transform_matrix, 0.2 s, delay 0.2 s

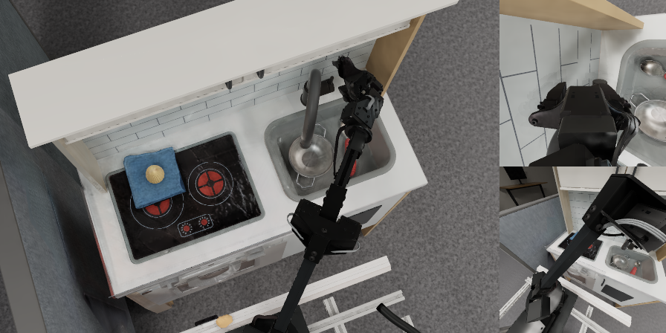R 436 -291 173, 63 0 -78, -78 -5 -63, 46. Camera 2 39 1325, 26 -9 -96, -31 -95 0
matrix: 0.042 -0.775 0.631 0.436 -0.999 -0.054 0.000 -0.291 0.034 -0.630 -0.776 0.173; gripper: 0.046

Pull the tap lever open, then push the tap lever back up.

matrix: 0.033 -0.782 0.622 0.439 -0.999 -0.036 0.007 -0.287 0.017 -0.622 -0.783 0.156
